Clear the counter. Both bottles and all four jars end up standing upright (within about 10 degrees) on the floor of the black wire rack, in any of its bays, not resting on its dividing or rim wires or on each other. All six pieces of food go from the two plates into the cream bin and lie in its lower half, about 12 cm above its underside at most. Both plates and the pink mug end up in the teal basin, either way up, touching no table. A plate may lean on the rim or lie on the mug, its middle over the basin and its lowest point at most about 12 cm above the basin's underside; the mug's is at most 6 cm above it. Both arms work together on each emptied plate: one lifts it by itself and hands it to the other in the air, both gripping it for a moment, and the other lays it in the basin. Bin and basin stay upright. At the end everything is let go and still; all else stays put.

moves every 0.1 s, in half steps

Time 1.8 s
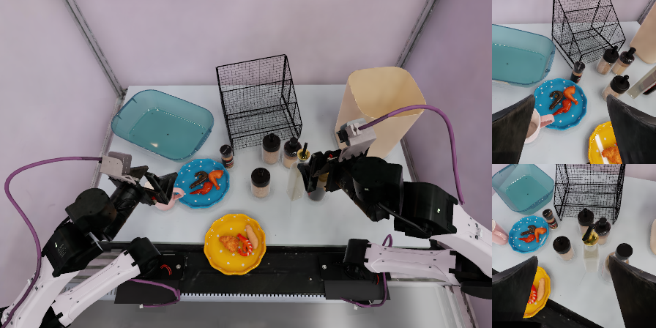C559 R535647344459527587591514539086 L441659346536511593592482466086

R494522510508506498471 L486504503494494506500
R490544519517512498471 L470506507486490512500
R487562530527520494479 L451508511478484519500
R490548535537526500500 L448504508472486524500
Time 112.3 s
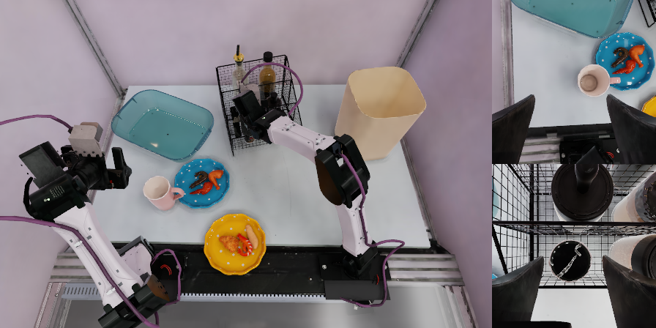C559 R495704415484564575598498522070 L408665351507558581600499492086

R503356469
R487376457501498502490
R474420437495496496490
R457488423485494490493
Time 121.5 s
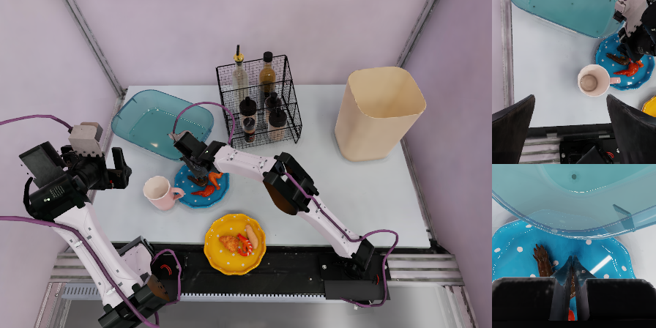C559 R448731384460581544574499568003 L408665351507558581600499492086

R503406496499500498540
R494390506505500504540
R486374517510500510519
R482386521515502515515
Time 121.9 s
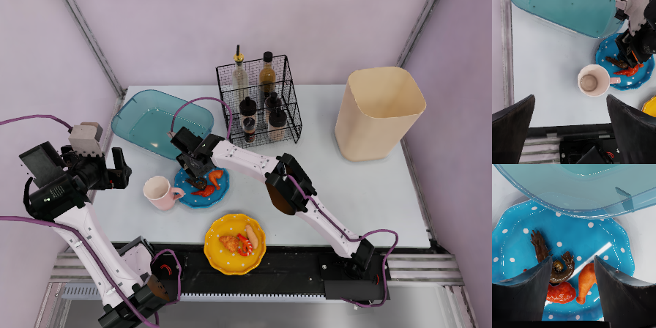C559 R450726381465586538573500569053 L408665351507558581600499492086

R481406524517502514507
R482426526517502514500
R479428528518502515500
R473424531520502519500
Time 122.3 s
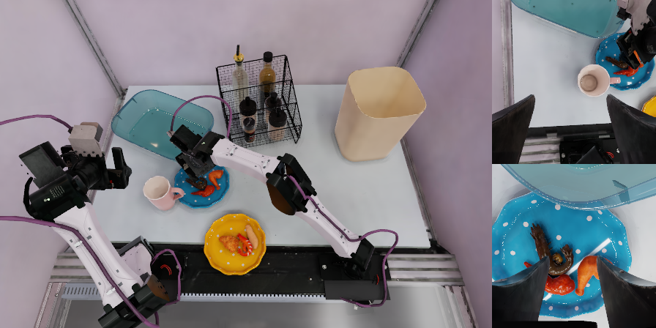C559 R451725380467587536573499569056 L408665351507558581600499492086

R470422533521502521500
R472424532520502519500
R475430530519502517500
R483442523515502515500
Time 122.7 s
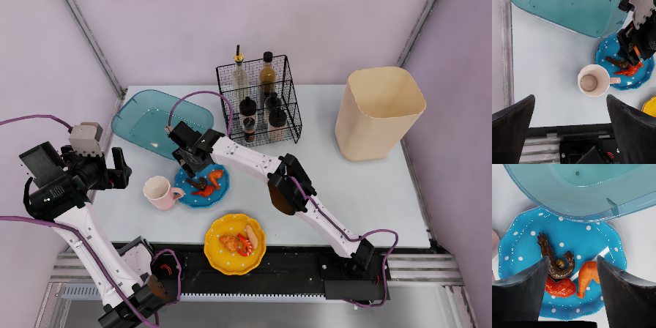C559 R448720383462583541573500568056 L408665351507558581600499492086

R492460514509500509500
R499470507507500505500
R502480504
R504492500
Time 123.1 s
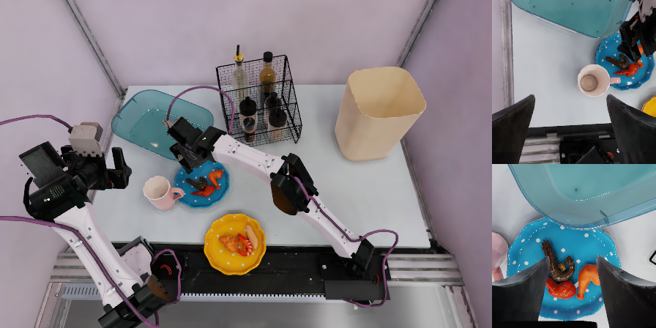C559 R447714385459579545574500567056 L408665351507558581600499492086

R505506497
R507518496497498495500
R507520496497498495500
R504518495495500496500
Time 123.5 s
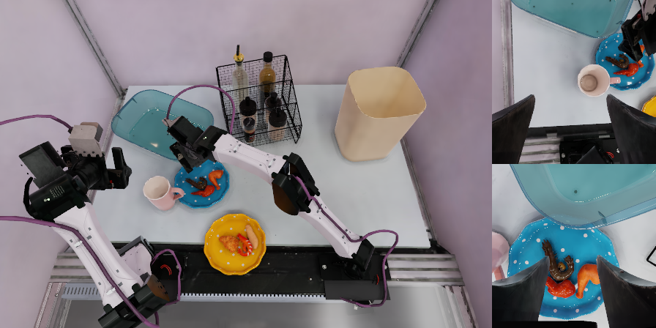C559 R447714384459579545574499568056 L408665351507558581600499492086

R504518495
R501512497
R502510499
R501510497
R501510497
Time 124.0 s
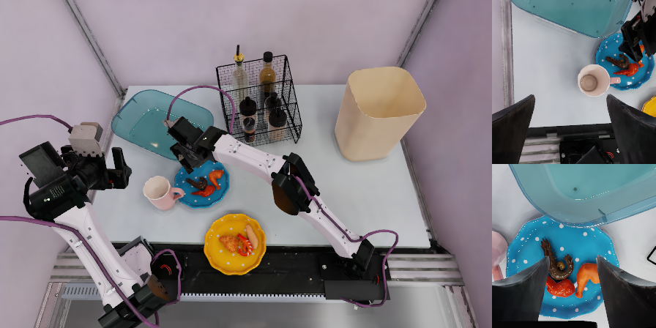C559 R448715384459580545573499568056 L408665351507558581600499492086

R501510497
R499508498
R498508501
R498508501
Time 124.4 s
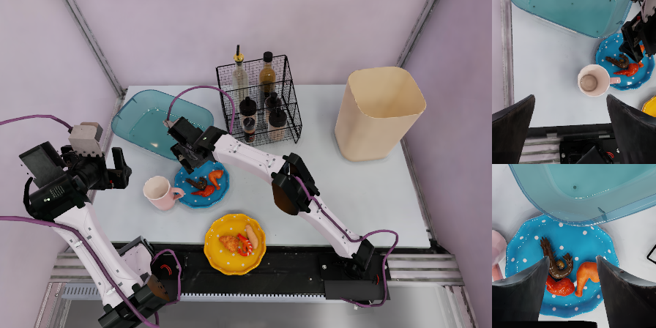C559 R448715384460580545573499568056 L408665351507558581600499492086

R497508499
R499508498
R499506498
hold
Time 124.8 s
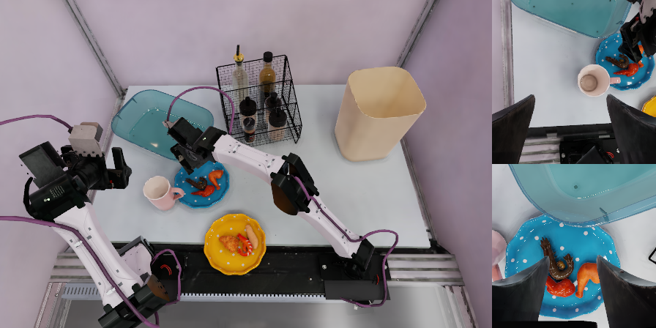C559 R447715384460580544573499568056 L408665351507558581600499492086

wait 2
R497514486500490500500
R493526472500480500500
R493544458502472499500
R487532455504466503500
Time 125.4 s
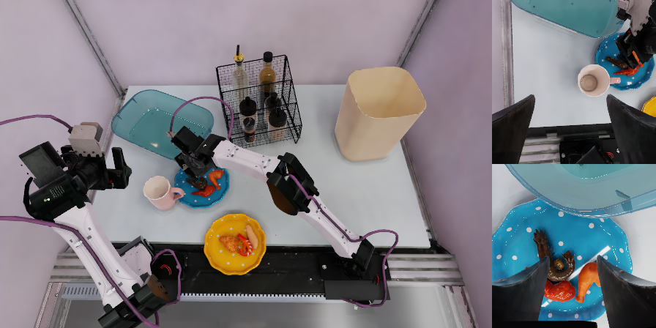C559 R450727380462585538570499571056 L408665351507558581600499492086

R475488468510472510500
R471478480512478514500
R477492488510484510500
R486502492508488510500
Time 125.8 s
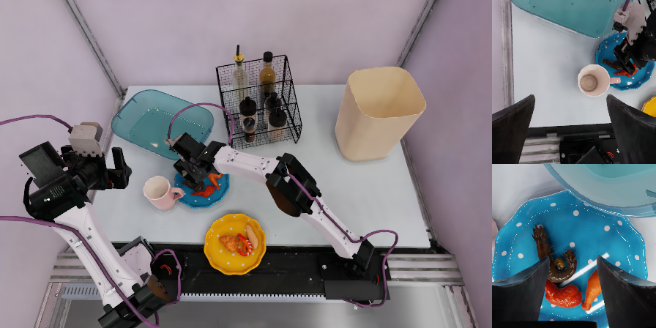C559 R447729378456582537565501576056 L408665351507558581600499492086

R492504493507490505500
R497512490505492502500
R501518490504492498500
R505524488503492496500
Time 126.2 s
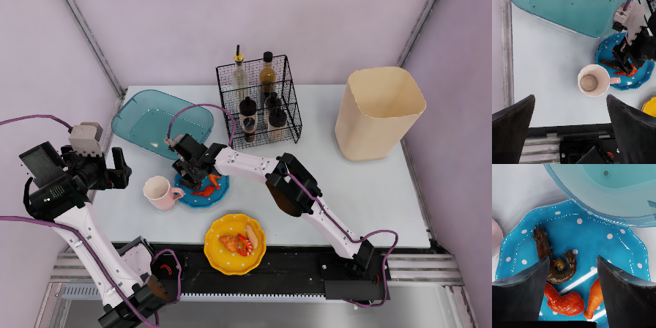C559 R445729378452579538564502577056 L408665351507558581600499492086

R509530488502492495500
R513536486502494492500
R515540485501494490500
R515542485500494488500
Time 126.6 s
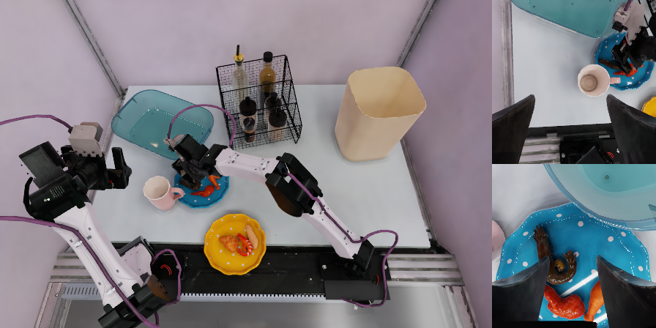C559 R444729379450578538564503577056 L408665351507558581600499492086

R516542484500494488500
R518542483500494488500
R518542483499494487500
R518542483499494487500
